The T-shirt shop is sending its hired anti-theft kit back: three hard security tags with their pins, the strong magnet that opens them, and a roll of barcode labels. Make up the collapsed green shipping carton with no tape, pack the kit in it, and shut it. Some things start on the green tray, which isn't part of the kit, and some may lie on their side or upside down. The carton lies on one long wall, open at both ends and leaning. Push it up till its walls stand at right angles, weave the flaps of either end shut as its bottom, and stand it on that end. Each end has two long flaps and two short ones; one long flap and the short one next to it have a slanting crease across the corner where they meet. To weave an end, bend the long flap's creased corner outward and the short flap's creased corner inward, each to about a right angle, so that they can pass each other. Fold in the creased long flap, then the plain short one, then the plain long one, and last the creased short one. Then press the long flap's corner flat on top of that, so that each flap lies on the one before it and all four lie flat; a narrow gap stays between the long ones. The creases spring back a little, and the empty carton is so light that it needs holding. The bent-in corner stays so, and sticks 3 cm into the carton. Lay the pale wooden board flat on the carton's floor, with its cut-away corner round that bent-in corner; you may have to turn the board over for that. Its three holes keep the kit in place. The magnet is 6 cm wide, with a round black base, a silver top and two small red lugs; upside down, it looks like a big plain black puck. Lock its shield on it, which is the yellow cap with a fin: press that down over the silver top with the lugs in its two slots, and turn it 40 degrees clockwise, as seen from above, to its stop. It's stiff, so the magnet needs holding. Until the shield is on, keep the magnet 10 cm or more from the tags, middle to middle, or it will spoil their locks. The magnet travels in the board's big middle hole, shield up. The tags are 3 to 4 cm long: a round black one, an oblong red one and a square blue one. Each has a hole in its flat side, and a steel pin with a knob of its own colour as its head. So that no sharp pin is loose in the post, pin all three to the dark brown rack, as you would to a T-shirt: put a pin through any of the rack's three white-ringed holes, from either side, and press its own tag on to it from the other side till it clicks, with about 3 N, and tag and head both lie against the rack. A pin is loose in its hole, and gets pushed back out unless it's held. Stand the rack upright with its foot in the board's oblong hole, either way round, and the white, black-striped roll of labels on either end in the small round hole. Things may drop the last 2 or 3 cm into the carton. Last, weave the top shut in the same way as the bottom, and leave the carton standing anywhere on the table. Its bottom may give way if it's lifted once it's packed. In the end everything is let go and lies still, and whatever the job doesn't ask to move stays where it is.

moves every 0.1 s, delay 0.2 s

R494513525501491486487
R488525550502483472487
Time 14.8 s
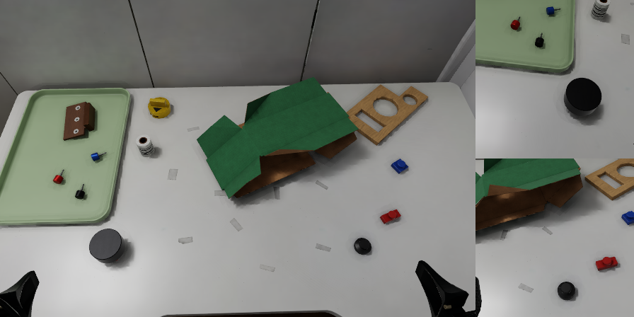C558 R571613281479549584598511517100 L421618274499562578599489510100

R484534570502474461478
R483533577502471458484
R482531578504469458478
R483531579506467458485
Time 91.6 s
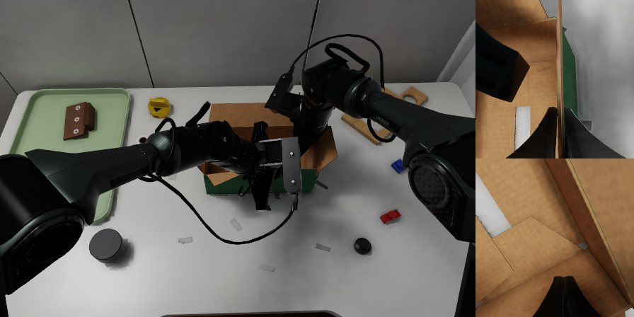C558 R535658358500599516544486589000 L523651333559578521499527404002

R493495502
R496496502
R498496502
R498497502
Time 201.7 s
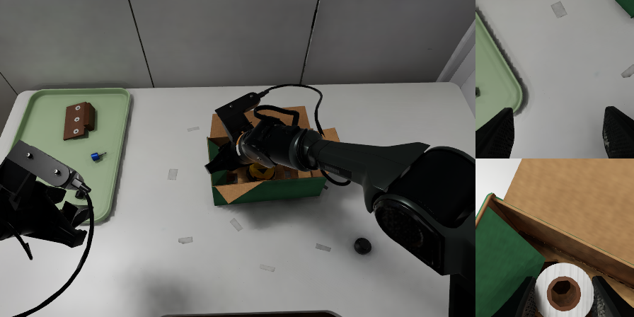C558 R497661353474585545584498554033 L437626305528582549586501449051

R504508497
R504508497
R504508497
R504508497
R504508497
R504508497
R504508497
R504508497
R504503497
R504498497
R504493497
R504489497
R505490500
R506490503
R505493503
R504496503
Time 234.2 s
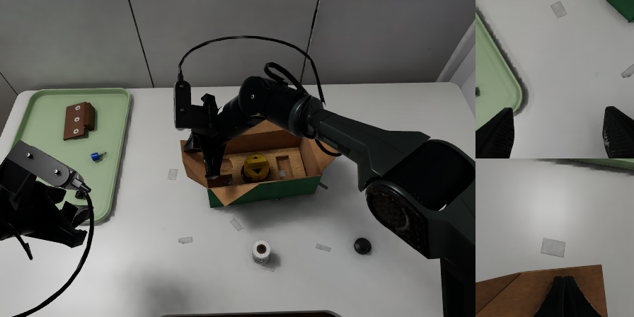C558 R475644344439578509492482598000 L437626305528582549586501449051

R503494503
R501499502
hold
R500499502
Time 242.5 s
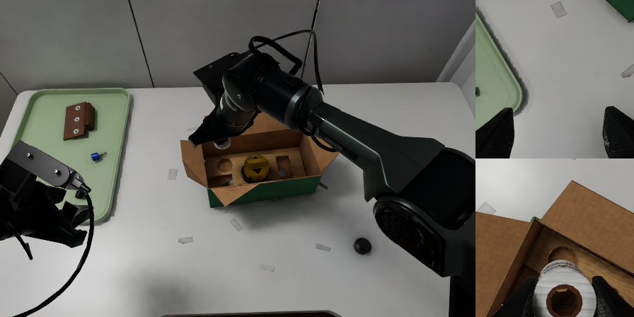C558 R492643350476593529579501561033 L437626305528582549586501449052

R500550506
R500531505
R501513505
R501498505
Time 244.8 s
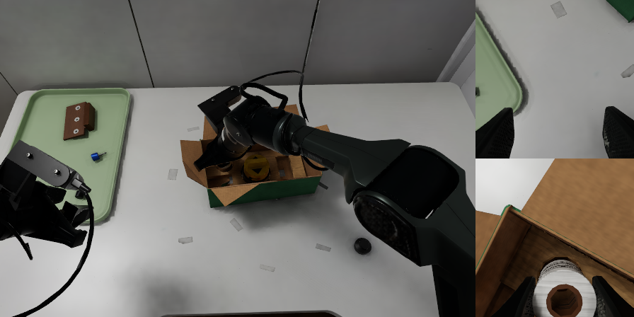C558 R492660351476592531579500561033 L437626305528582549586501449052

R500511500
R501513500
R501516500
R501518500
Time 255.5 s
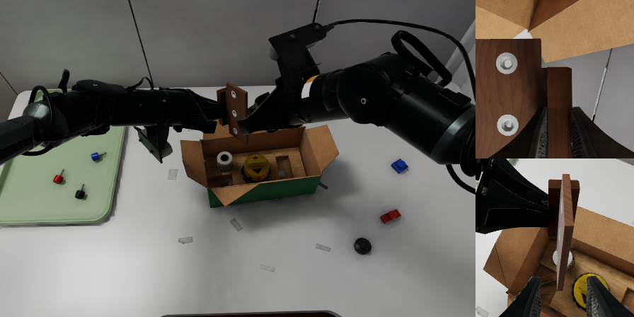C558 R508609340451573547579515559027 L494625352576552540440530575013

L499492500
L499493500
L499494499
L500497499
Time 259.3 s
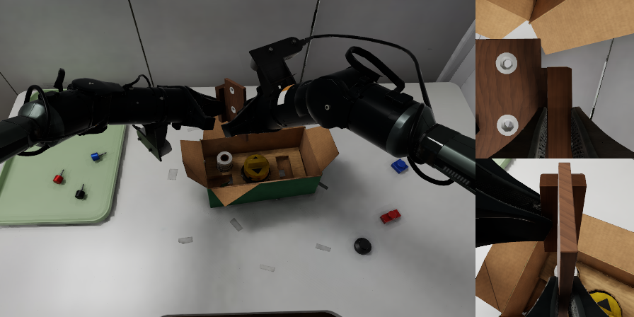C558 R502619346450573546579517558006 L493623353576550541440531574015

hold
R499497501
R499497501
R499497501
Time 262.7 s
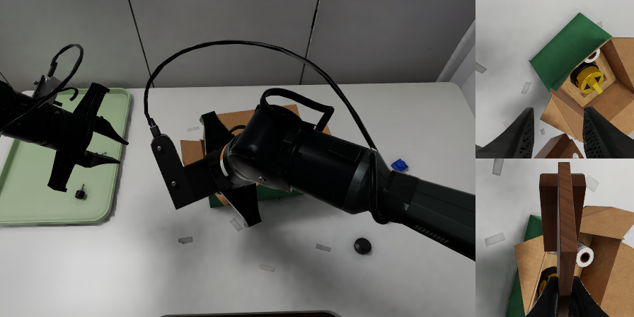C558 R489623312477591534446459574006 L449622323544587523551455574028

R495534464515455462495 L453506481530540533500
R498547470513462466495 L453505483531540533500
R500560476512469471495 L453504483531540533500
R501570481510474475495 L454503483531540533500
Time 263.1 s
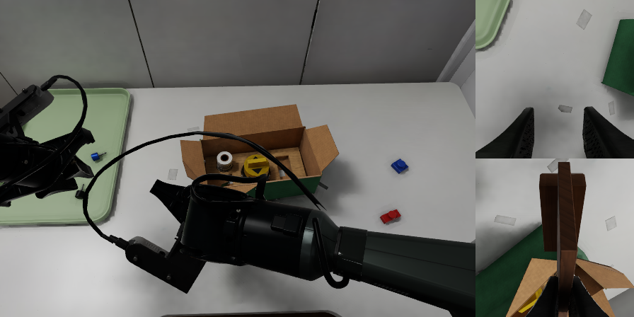C558 R485632298490590542407476528006 L434624313525591534589465529028

R499573484510475478495 L455502484530539533500
R501549491507484485495 L470500492522528524500
R502534496504492491495 L486497500513516513500
R504525500502499496495 L496495506507506505500
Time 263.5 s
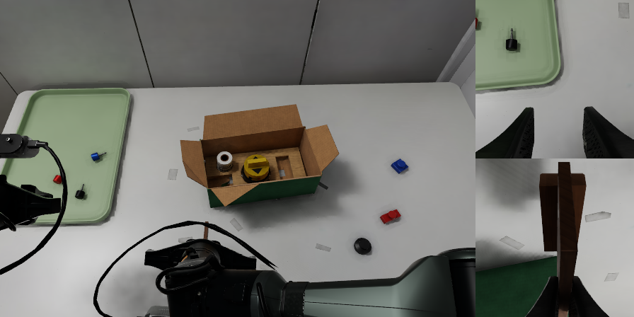C558 R484653292496587549400497498006 L420627305513585551598496482028

R506522502502501497495 L498496506504501501500
R508521502501501496495 L498497506503500500500
R508515502501501496495 L498497506
R508510502501501496495 L498498505
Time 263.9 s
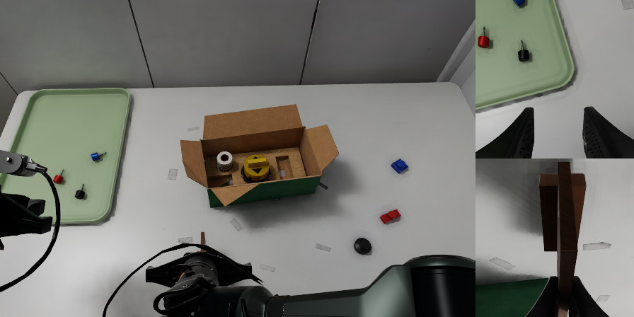C558 R483658292495587549400497496006 L419626305513583554597500477028

R509507502502502496521 L499499503
R509506502502502496521
R510506502501502496516
R510507502501502496500
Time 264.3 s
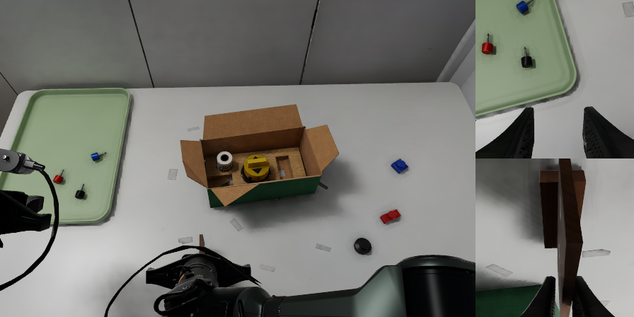C558 R483659292495587550400496496024 L419625306513582556597500477028

R508506501501501496500
R507505501501501497500
R505502501
R504501501
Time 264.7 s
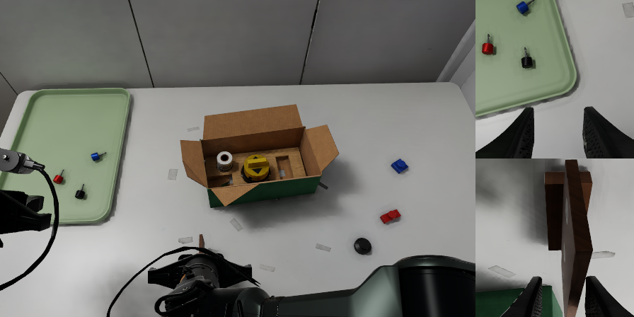C558 R484661292497586550400498496026 L419625306513582556597500477028

R502500500
hold
hold
hold
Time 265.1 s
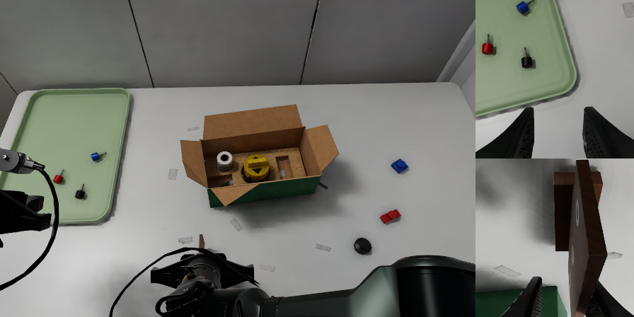C558 R485661292498586551400499497026 L419625306513582556597500477028

R498500500500500500508 L495508507498483491500
R496500500500500500508 L490517514495466481500
R500485492500500500505 L486524519493452473500
R504468485 L486529520491448470500
R520467489495517506500 L487529520492447469500
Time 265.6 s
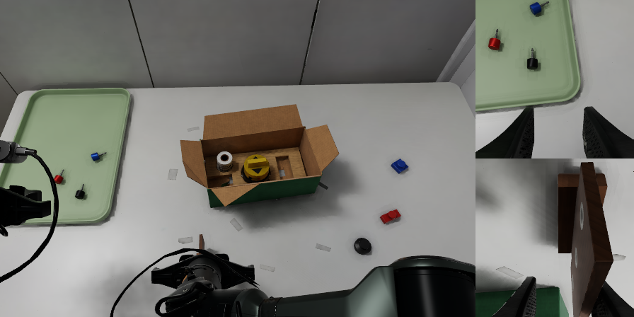C558 R485661292500586551400501497033 L416628310509582557599486505028

R533473496490535512500 L487529521492447469500
R547487506487550515500 L487530520492447469500
R556496512487556515500 L488529520492447469500
R557500514489558515500 L488527521492447469500
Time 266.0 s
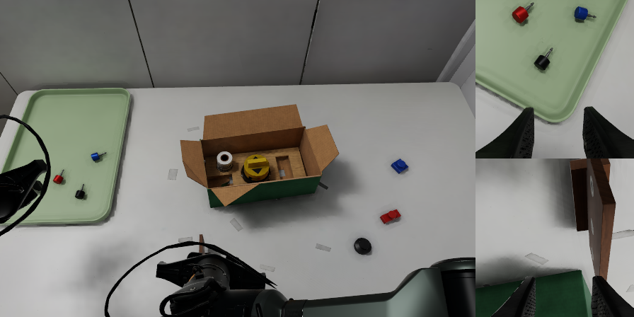C558 R494652290505589545403493525033 L411638317505585553568459560028

R555500514490558514500 L488525523493447470500
R552500513492559514500 L487524524493447470505
R550499512492559513500 L487524524493447470505
R548499512493560513500 L487525523493447470500
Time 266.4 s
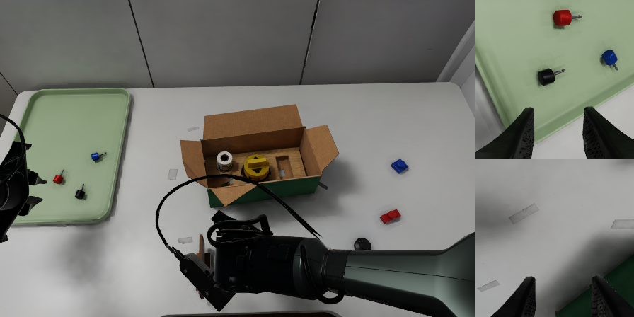C558 R513653297517595528440488579033 L407647323503588548506452588030

R547499512494560512500 L486525522493447471500
R545499512495560511500 L485525522493446470500
R544499511495560510500 L485525522493446470500
R542499511496560510500 L486525522493446470500
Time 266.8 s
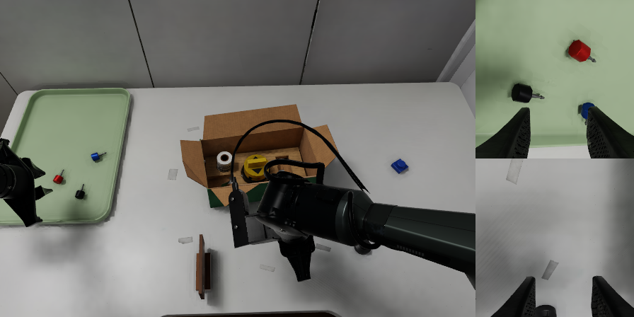C558 R530653303519598509503490599033 L403656330506590543442468575032

R541498511496560510500 L486525522492447470500
R539500511496561509500 L491517514495464479500
R538501512495560508500 L497508506497481489500
R538505512494560507500 L502503501499494496500
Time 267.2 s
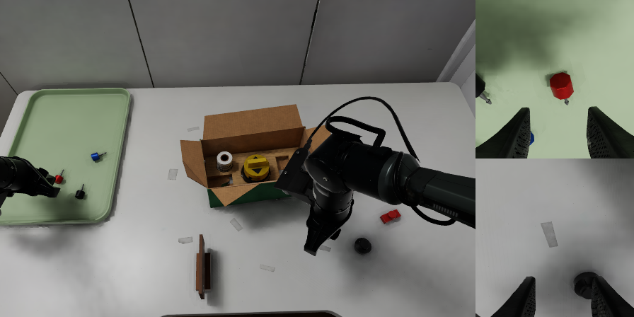C558 R545654308512599493565497576033 L397664338509591541405496530032

R538508512492560506500 L503501500
R537511513491560506500 L503501500
R536512515491559505500 L503501499
R536512517491559505500 L503501499
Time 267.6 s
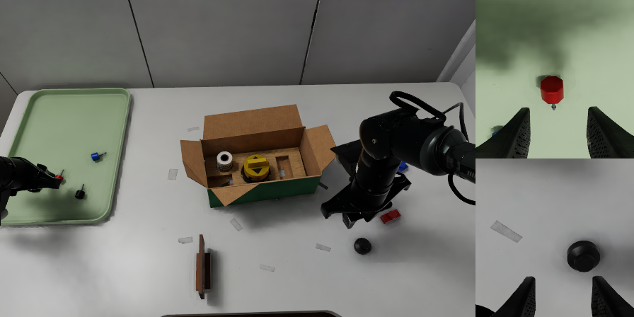C558 R560656311499598481598504518033 L397664338509591541403498526032

R537511518491559506500
R538511519491559506500
R539511519491559506500
R540511520491559507500
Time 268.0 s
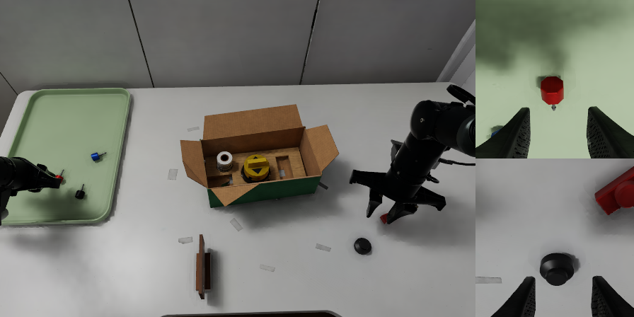C558 R573661315481595476588506453033 L397664338509591541403499525032

R542511520491559507500
R528507516494540505500
R513502511498521503500
R502498507500507502500
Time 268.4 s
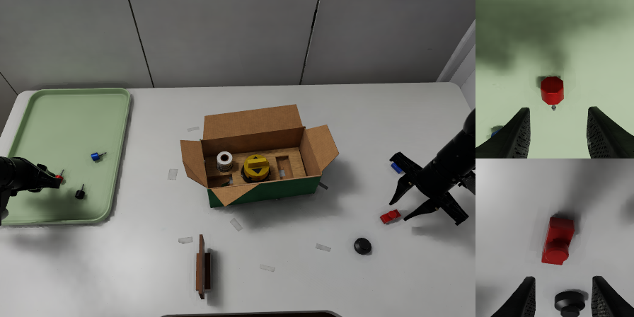C558 R586666319463591482544500410033 L397664338509591541403499525032

R499497506501503502500
R499498506
R499498506
R500498505
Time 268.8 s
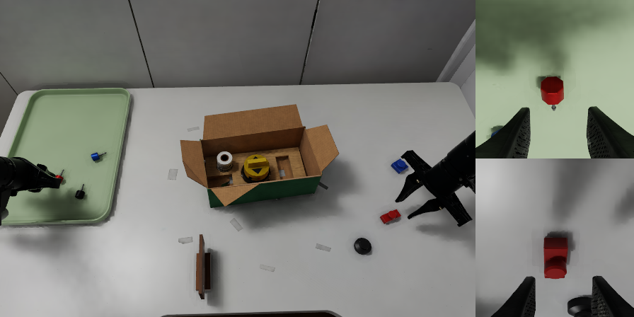C558 R586666320462591483540500408033 L397664338509591541403499525032

R500499503
hold
hold
hold
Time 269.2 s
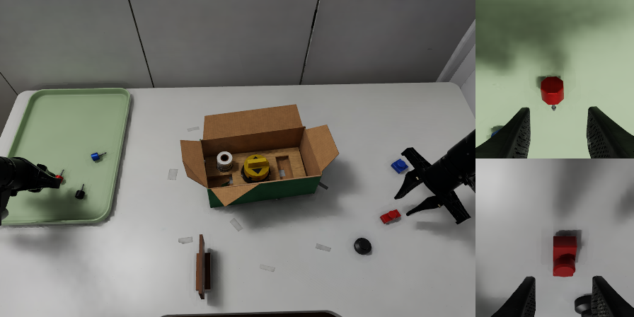C558 R586665321461591484539501408033 L397664338509591541403499525032

R497507498 L502508503
R493513497 L504514505
R491517495 L504517507500499500500
R492517495 L502515508
R493515497 L500512507
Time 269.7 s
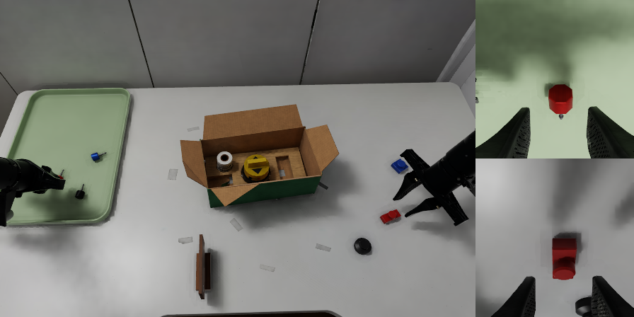C558 R585668320460590484538500407033 L399668339511591540403501525032

R494512498501500500500 L499508506
R494511498501499500494 L498506506501499501494
R494511498501499500494 L498506506501499501494
R495511498 L498507507
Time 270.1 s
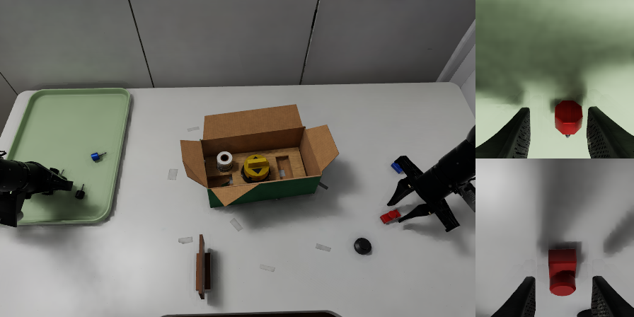C558 R584671319460590485536500407032 L400672340511591540403501524030

R495511498 L498506507
R496508498 L497504506
R497506498501498499480 L497503504501500502480
R498504499501498499480 L497503502500500502481
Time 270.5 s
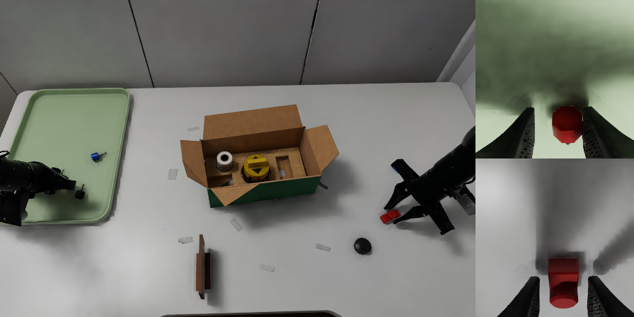C558 R582674319460590485536500407029 L400673341511591541403501523027

R498503499501498499489 L499503500500500501492
R498503499501498499492 L499503500500500501493
R498503498501498499492 L499503500499501501493
R498503499501498499492 L499503499499501501493
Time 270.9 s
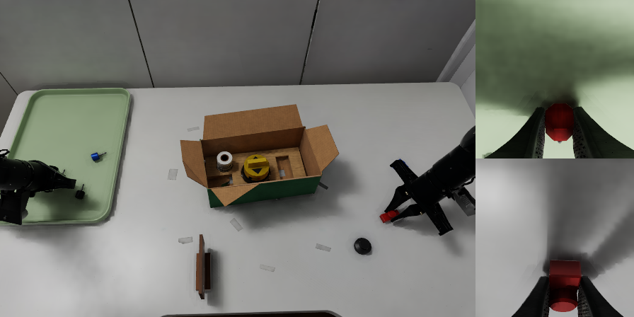C558 R582674319460590485536500407017 L400673342510590541403500523016

R498503498 L499502499
R499503498 L499502498
R499502498 L499502499
R499502498 L499502499
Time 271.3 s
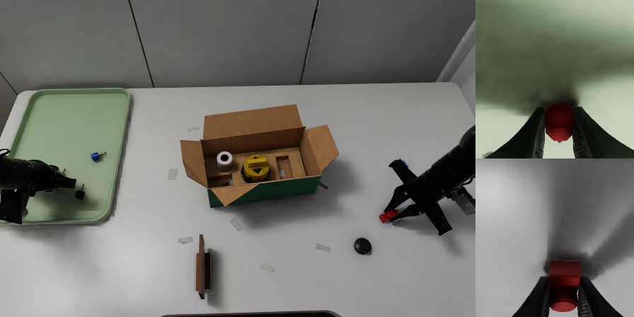C558 R582674319460591485537501407017 L400673342510591541403500524016

R499502498 L499502499
R499502497 L499502499
R499502498 L499502499
R499502498 L499502499
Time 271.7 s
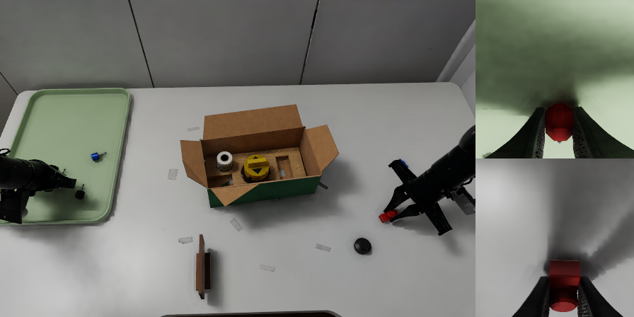C558 R582674319460591485538502407017 L400673343510591541403500524016

R499502498 L500501498
R499502498 L500501499
R499502498
R500502498
R500502498
R497488497 L502489497
R495474496 L505478494
R488465495509488492490 L525476478500512500490
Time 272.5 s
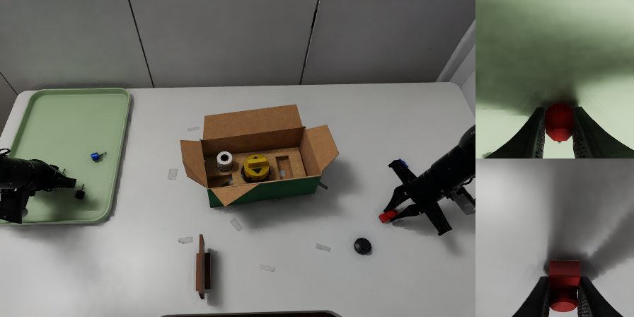C558 R582674319461591486538502407017 L400673342510591541403500523016

R484459495520477484490 L545474466501525500490
R479460495528468480490 L564477457502536499490
R477462498533464479490 L572481453502539498490
R476463500536462481490 L574483451503540498490
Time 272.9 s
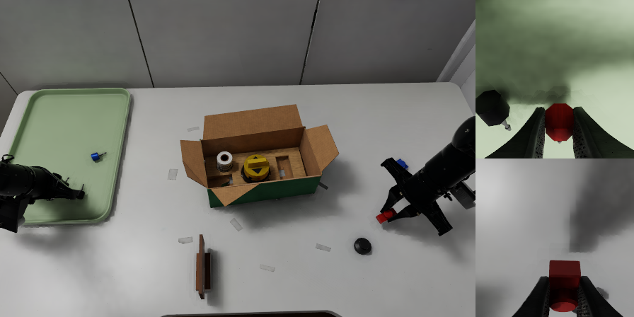C558 R575664315474596493556509418017 L409670332516592535409499542016

R474462501538462483490 L573484450503539498490
R471472501537458485490 L573484450503539498490
R466481501535455485490 L572485450503539497490
R462487499534453486490 L572485449503539497490
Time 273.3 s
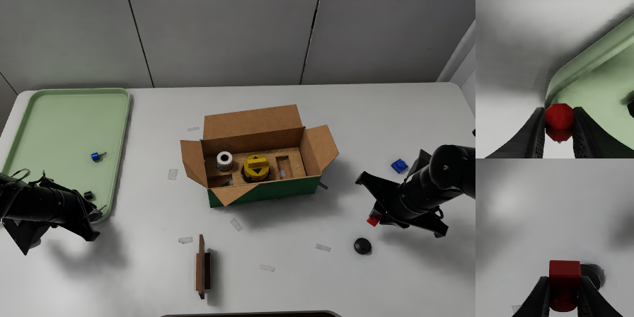C558 R565655312488597522588521457017 L433668315530593523436501577016

R458489499533452488490 L571486447503539497490
R454488499533451491490 L570488448502539497490
R451488498532450494490 L569491449502539498490
R446487496532450497490 L552499465502526498490
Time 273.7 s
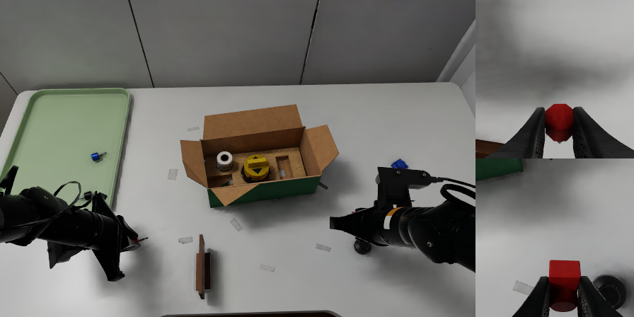C558 R553655308481588544598513516017 L456666298538592509474502597016

R442486495531450499490 L535505481502513497490
R436486492529450503490 L523504497502503497490
R433488490526451505490 L520499503503500497490
R429489487522452510490 L515495503502499497490
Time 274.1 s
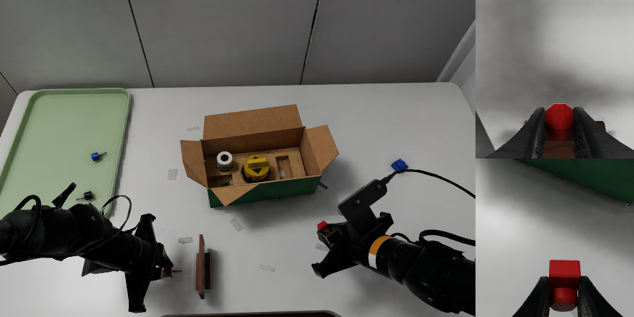C558 R535655304455574550573499568017 L469669288539592499498502600016

R428489485519453514490 L511492504502499497490
R428493484514456519490 L508492505502499497490
R429494487510459523490 L508492505502499497490
R439511492502467522490 L508491505502499497490
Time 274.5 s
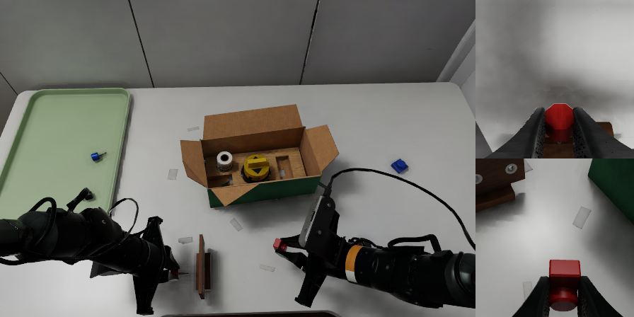C558 R513656296424559527528492596017 L471669288539592499499502600016

R449528495495473519490 L508491505502499497490
R460527501496484512490 L506492505502499497490
R467517505500493508490 L505494503
R473503508503498505490 L503495502
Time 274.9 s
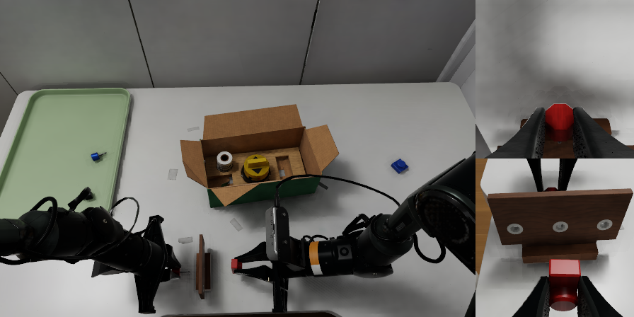C558 R496665290410544497497502600016 L472669288539592500498501600016

R477496510504500503490 L502497501
R485493513504502503490
R491493513503502502490
R495495513502502502490
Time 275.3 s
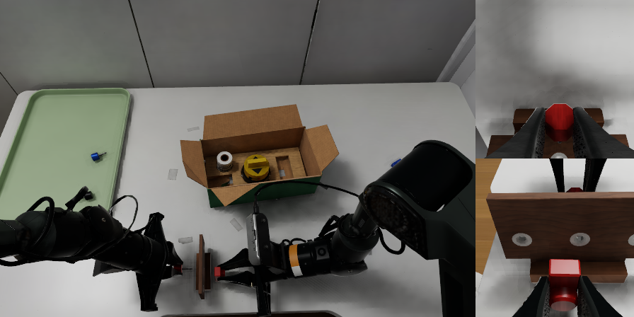C558 R489667289409541494493501600016 L472667289541591501497500600016

R495495512502502502490
R496495512502502502490
R496494512502502502490
R497494510
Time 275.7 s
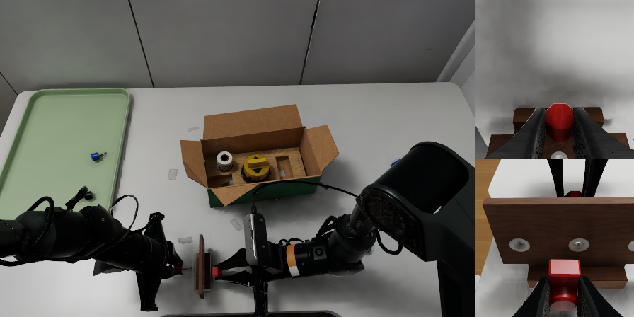C558 R489667289409541494494501600016 L472667289541591501497500600016

R498496507
R499497505
R500498503
R500498502
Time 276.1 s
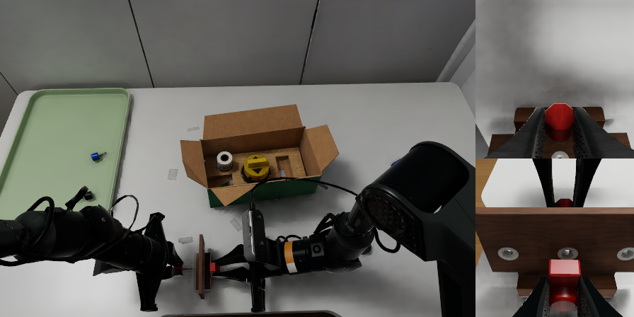C558 R488667291409540495495500600016 L473667289541591501497500600016

R500498501
hold
hold
hold
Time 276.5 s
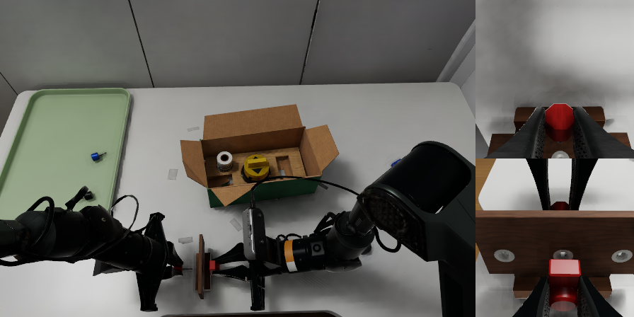C558 R488666291408540496495499600016 L473667289541591501497500600016

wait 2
R498498499500500498490 L503497500500501499490
R495496499500500496490 L506494500
R494496499500500496490 L507494500
R494498498 L506497499
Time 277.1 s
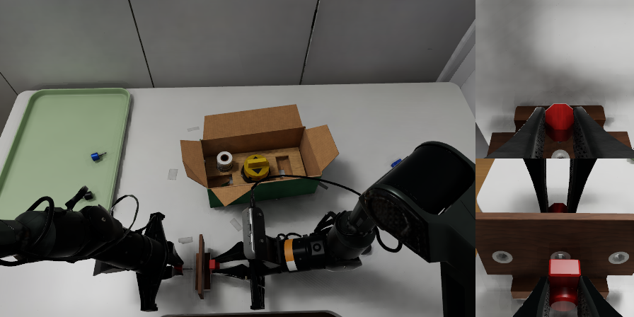C558 R487665292409541497496499600016 L473667289542591501498500600016

R495500498 L504499499
R496501498 L503500499
R497500499
R498500499
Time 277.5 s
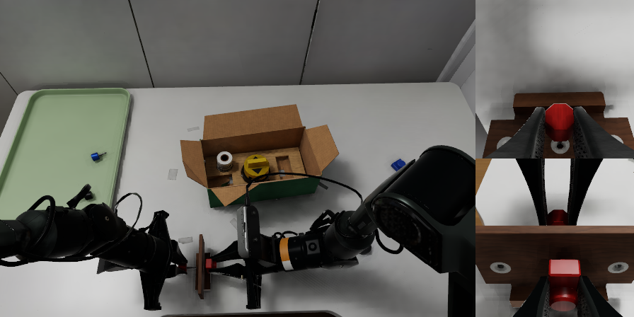C558 R486665292410543497496499600016 L475666289542591501498500600016

R498500498
R499500498
R499500498
hold
